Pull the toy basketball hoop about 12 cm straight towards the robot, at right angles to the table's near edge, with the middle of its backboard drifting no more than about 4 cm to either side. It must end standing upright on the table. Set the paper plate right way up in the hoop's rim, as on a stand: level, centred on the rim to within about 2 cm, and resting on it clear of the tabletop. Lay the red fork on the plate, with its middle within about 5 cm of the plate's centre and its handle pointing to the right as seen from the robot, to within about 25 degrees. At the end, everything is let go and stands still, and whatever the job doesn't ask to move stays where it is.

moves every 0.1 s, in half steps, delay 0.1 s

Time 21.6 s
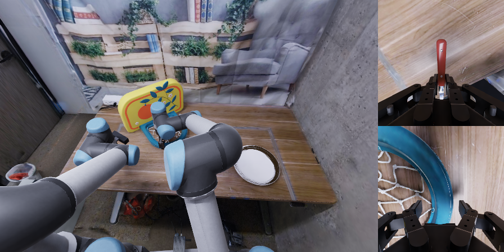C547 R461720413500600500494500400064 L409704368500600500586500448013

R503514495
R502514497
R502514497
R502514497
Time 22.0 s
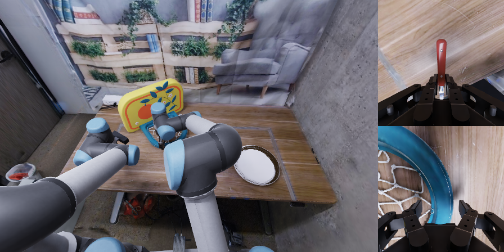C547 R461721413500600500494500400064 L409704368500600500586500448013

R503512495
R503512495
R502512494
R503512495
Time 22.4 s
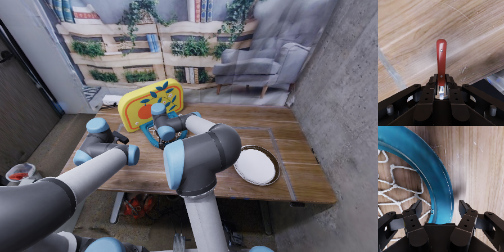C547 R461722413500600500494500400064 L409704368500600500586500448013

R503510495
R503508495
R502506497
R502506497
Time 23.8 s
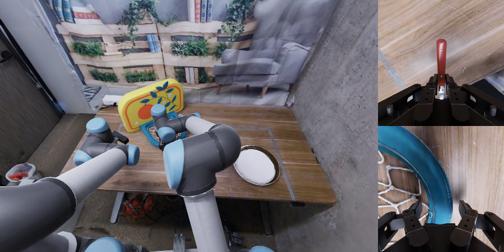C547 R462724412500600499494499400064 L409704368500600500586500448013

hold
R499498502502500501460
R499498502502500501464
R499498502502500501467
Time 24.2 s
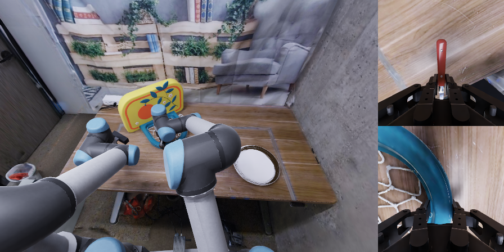C547 R462724412500600499494499400033 L409704368500600500586500448013

R500498500500500500467
R500498500500500500467
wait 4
R501494496
R499490490
R499488480
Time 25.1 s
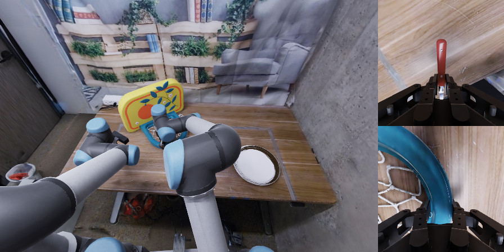C547 R462723412500600499494499400033 L409704368500600500586500448013

R500490468
R497492464
R496496459
R497498455
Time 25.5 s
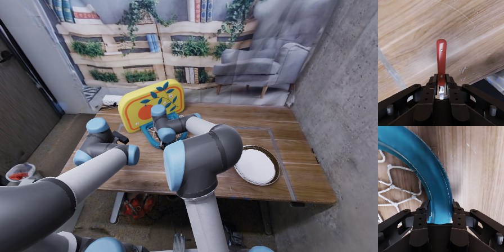C547 R462722409500600499494499400033 L409704368500600500586500448013

R496498452
R496498449
R496500459
R496500456
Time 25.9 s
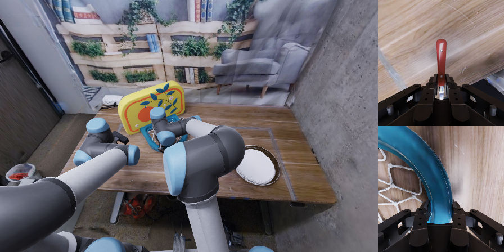C547 R462722404500600499494499400032 L409704368500600500586500448013

R496500456
R495500453
R495500451
R496500456
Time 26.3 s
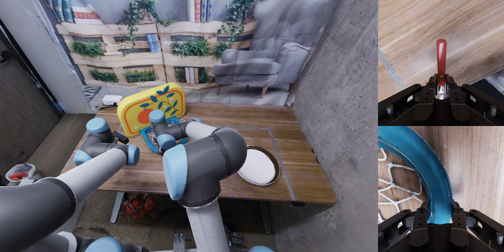C547 R461722399500600499494499400032 L409704368500600500586500448013

R496500456
R497500455
R496500452
R496500449
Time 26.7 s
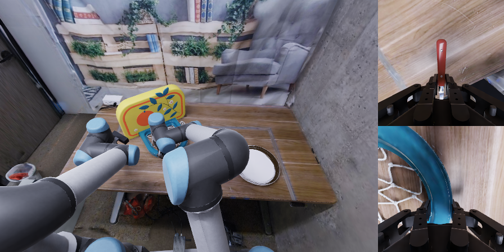C547 R461722394500600499494499400032 L409704368500600500586500448013

R496500456
R496502456
R496502456
R495504453
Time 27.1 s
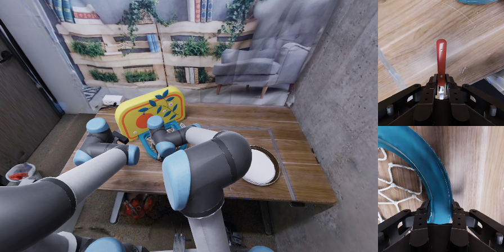C547 R461722389500600499494499400032 L409704368500600500586500448013

R496504459
R497504462
R496506466
R496504473500500500530
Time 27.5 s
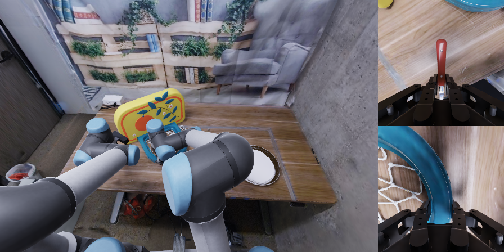C547 R461722384500600499494499400032 L409704368500600500586500448013

R496504481500500500530
R496504488500500500530
R498502492500500500530
R499502494500500500524
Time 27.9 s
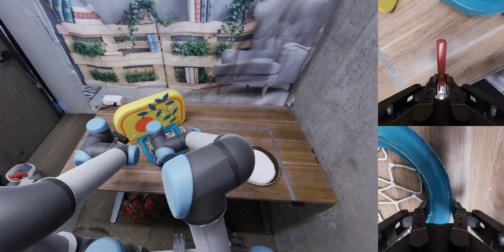C547 R461722382500600499493499400045 L409704368500600500586500448013

R498502496500500500509
hold
hold
hold
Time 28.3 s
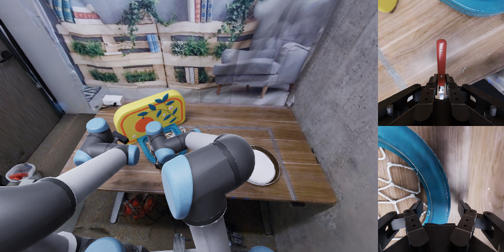C547 R461723381500600499493499400062 L409704368500600500586500448013

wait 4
R501484503
R501470503
R499430497
R500394493
R500364478
R499344466
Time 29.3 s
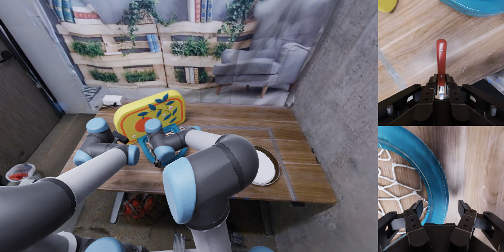C547 R461716381500600499493499400062 L409704368500600500586500448013

R499332456
R497326450
R498366460
R499368458
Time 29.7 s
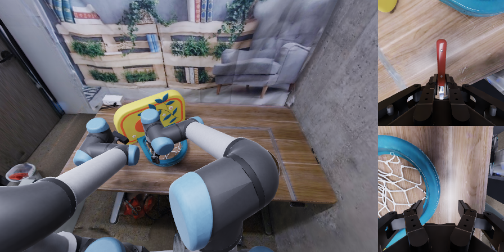C547 R460698376500600499493499400062 L409704368500600500586500448013

R497368457
R498382463
R498396467
R498426477
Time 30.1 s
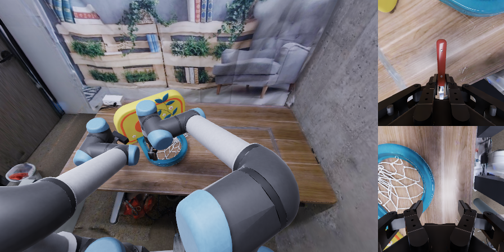C547 R460683371500600499493499400062 L409704368500600500586500448013

R498452484
R498472492
R499484497
R498490499
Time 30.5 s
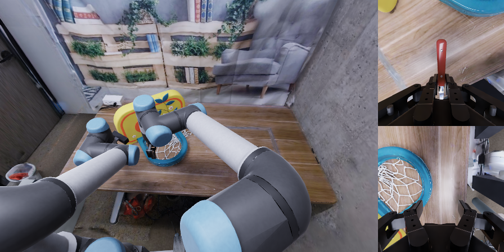C547 R460676369500600499493499400062 L409704368500600500586500448013

hold
hold
R501504503
R501504503
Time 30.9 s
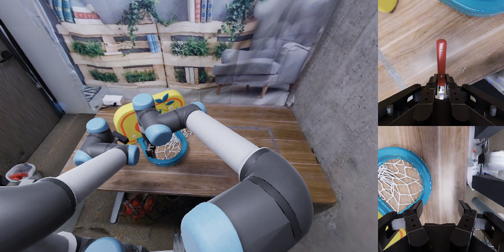C547 R460674369500600500493500400062 L409704368500600500586500448013

R502506501
R502506501
R502506501
R502506501
R501506498
R501504498
hold
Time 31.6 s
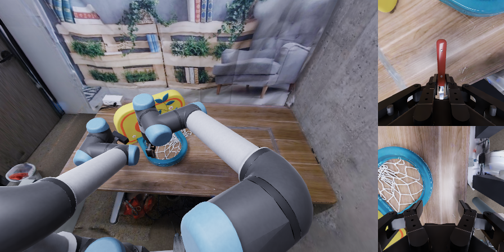C547 R460675369500600500494500400062 L409704368500600500586500448013

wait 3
R510508507502502497500
R537532525507512490500
R578566552515528481500
R631602578525548471500
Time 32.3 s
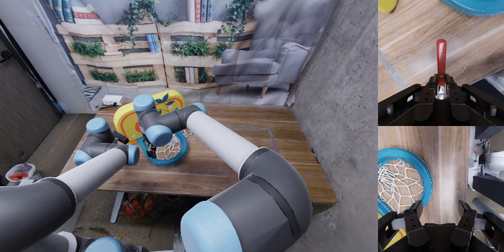C547 R462676370501600500492500400062 L409704368500600500586500448013

R687634599534566460500
R660610581530556467500
R699622581537568460500
R735624569545578455500
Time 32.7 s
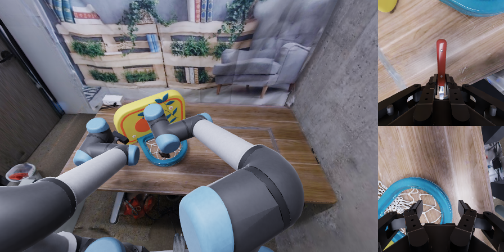C547 R479690380516598509471514405062 L409704368500600500586500448013

R694598551537564462500
R732600538546574456500
R757592516554582452500
R709568505546566461500
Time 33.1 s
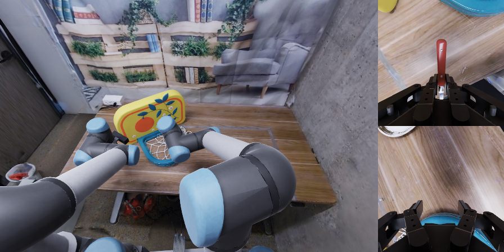C547 R505703387536591518450535421062 L409704368500600500586500448013

R729560485553572456500
R733544462557572454500
R739530442561572452500
R725516427560570454500
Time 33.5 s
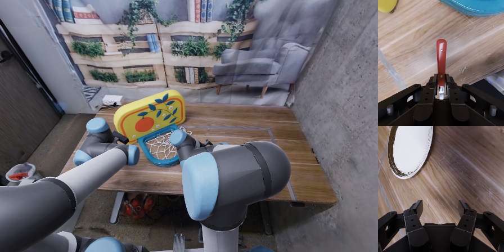C547 R533712386558578521439560449062 L409704368500600500586500448013

R691504424552560458500
R643496435541544467500
R591494455527528477500
R552494472516516487500
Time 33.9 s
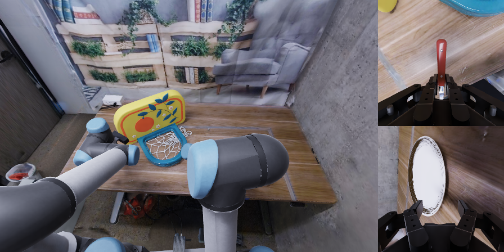C547 R558713377577560519442580482062 L409704368500600500586500448013

R526494486509508494500
R513496495505504496500
R506496499
R503498499
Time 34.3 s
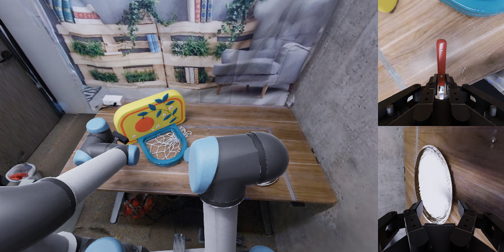C547 R561713375579558519444582486062 L409704368500600500586500448013

hold
hold
hold
hold
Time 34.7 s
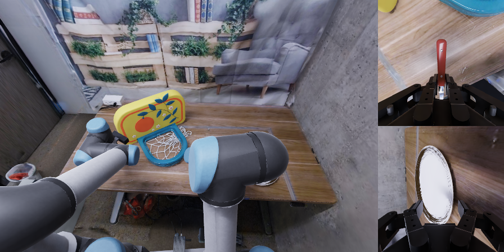C547 R562713375580557519444582487062 L409704368500600500586500448013

R502510501499500502462
R504518501499500502462
R504518501499500502462
R504524501
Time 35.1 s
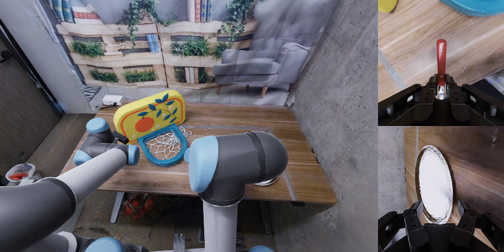C547 R562714375580557519444582487055 L409704368500600500586500448013

R504526501500500500476
R507528500500500500491
R506524499
R507524500
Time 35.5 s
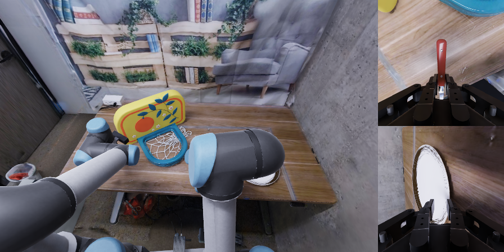C547 R562716375580557519444582487024 L409704368500600500586500448013

R507522500
R509520501
R509520501
R509518501
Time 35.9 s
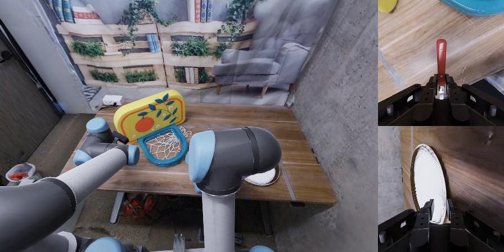C547 R563719375580557519444582487024 L409704368500600500586500448013

R506514502
R507512500
R507510500
R509508501
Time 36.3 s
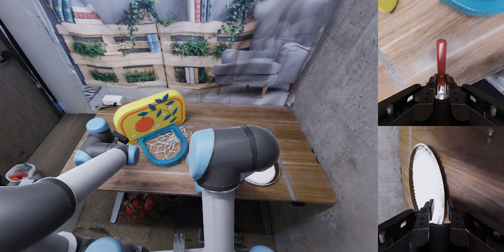C547 R564721376580557519444582487024 L409704368500600500586500448013

R509506501
R509506501
R508506503
R508506503
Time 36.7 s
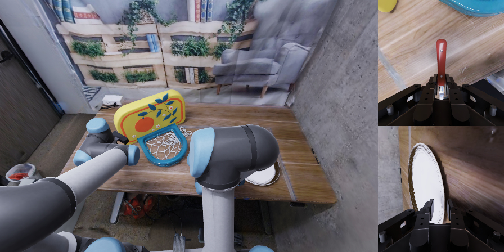C547 R565721376580557519444582487024 L409704368500600500586500448013

R506504502
R506504502
R506504502
R506504502
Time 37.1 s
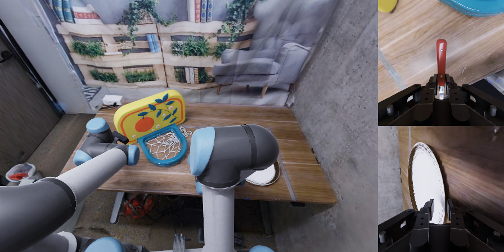C547 R566722376580557519444582487024 L409704368500600500586500448013

R506504502
R508502503
R509502501
R509502501
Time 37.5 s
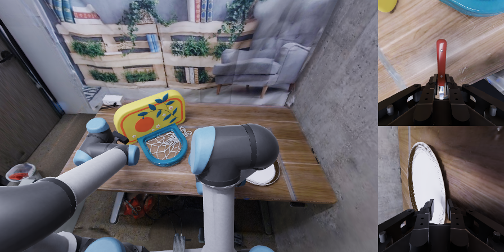C547 R567722376580557519444582487024 L409704368500600500586500448013

R507502500
R504502501
hold
hold
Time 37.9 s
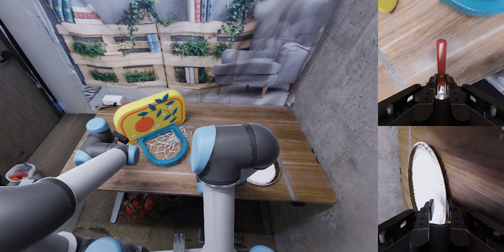C547 R568722376580557519444582487024 L409704368500600500586500448013

hold
hold
R500502500500500500476
R500502500500500500476
R500500500500500500476
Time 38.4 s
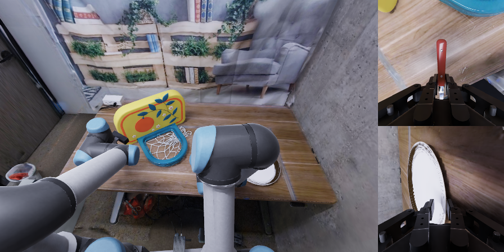C547 R568722376580557519444582487024 L409704368500600500586500448013

hold
R500500500500500500490
R500500500500500500495
R500500500500500500495
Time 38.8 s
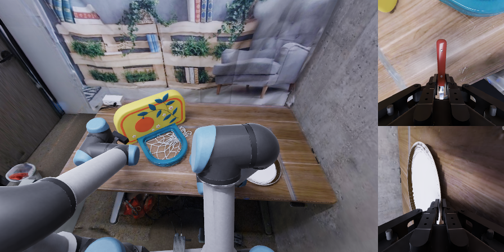C547 R568722376580557519444582487005 L409704368500600500586500448013

R500500500500500500495
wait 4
R500488500501500496495
R502478501502500489495
R502464501504498483495
R499454502506494480495
R494450506507484478495
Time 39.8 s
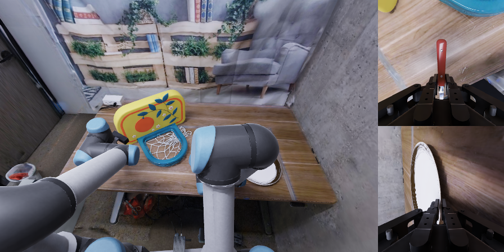C547 R568721376582554519447584487005 L409704368500600500586500448013

R490450508507472478496
R486460507507460483496
R483470508506450487496
R479478505504442491496
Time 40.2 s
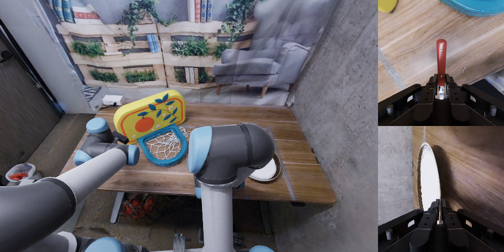C547 R567715377583547529455588485004 L409704368500600500586500448013

R478484507504438493496
R477486506503436495496
R476486508503436495496
R476486508503434495496
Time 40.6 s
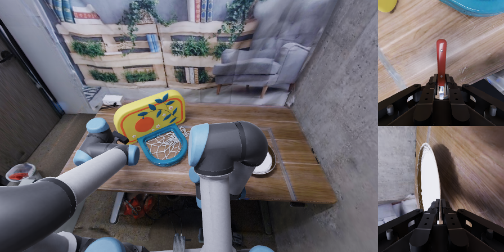C547 R565713378575545549462589476004 L409704368500600500586500448013

R476486508503434495496
R476488508503434495496
R476488508503434495496
R476488508503436495496
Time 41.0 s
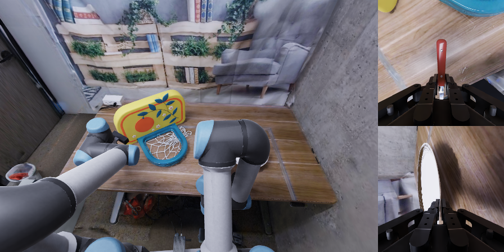C547 R562712379559543568471590468004 L409704368500600500586500448013

R477488506503436495496
R481490504502450497496
R483482503502460497496
R487474501501470498496
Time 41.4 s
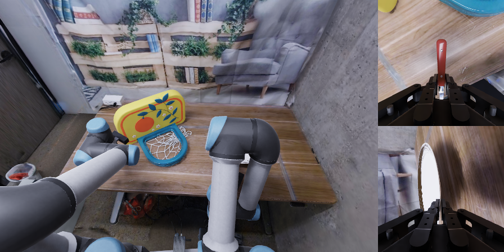C547 R559711380541542581481591463004 L409704368500600500586500448013

R490466501501480498496
R494460501501486498496
R497466501503492499496
R497474501
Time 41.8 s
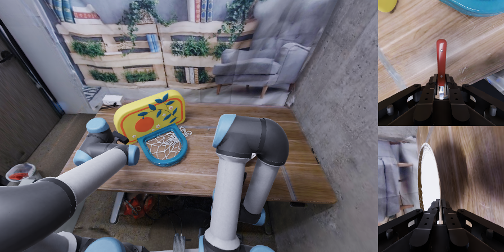C547 R558708380532541585485591461004 L409704368500600500586500448013

R500484500
R500490500
R500494500
R500496500
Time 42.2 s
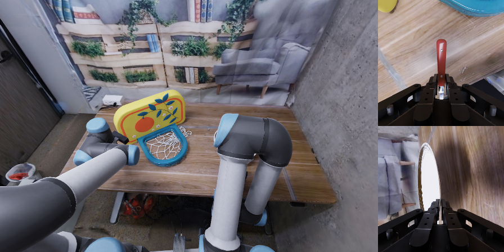C547 R558706380531541586486591462004 L409704368500600500586500448013

hold
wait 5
R468502508498490499496
R385508524497464501496
R267512534497428501496
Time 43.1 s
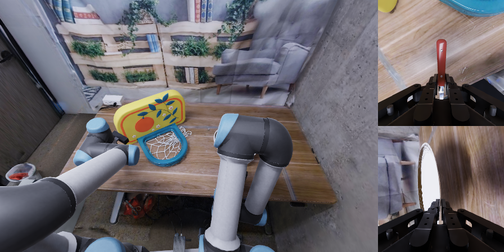C547 R557706380530541586487591462004 L409704368500600500586500448013

R282512530499432502496
R194512514500406500496
R260508502500426500496
R199506474500408500496
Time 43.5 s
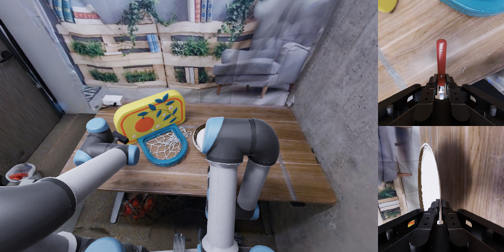C547 R531707384504542591498591458004 L409704368500600500586500448013

R270504473500430500496
R243502448502422501496
R277500444502432501496
R332500452502450501496
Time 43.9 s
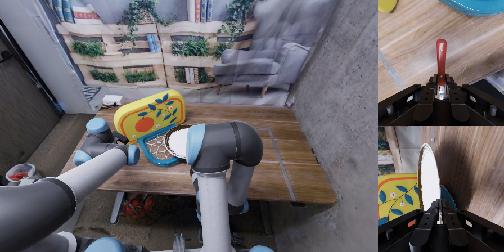C547 R500708381475542587511591460004 L409704368500600500586500448013

R390500467502466501496
R439500480502482501496
R470500492502490501496
R485500497
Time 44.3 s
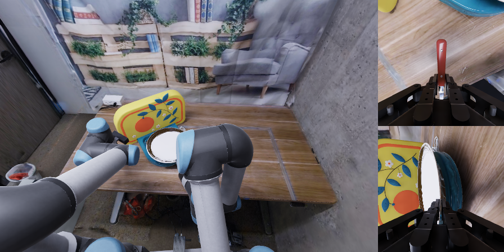C547 R484708376460541582517591463004 L409704368500600500586500448013

R491500499
R494500501
hold
hold
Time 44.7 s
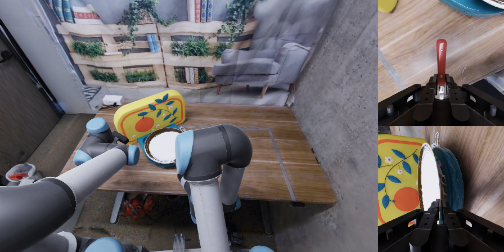C547 R482708376459540582518591464004 L409704368500600500586500448013

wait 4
R496506509
R491510520498500499496
R489510524
R483514529497500498496
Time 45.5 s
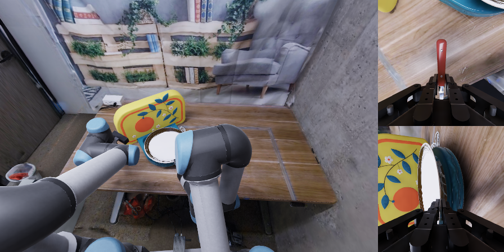C547 R482708377459541582518591464004 L409704368500600500586500448013

R482516531
R480518533
R483522529495500497496
R484524523
